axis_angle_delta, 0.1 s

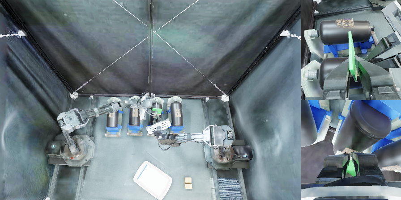R 207 -44 143, 82 9 -56, -29 92 -27, 0. L 230 -38 187, 0 -86 -52, -100 5 -9, 3. Camera -227 -1 1260, 45 0 -89, 2 -100 1

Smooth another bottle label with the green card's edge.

right position: 0.0 -0.2 -0.1; rotation: -0.03 0.77 -0.64 0.5
left position: 2.9 0.1 0.7; rotation: 0.18 -0.66 0.73 0.8; gripper: 0.0
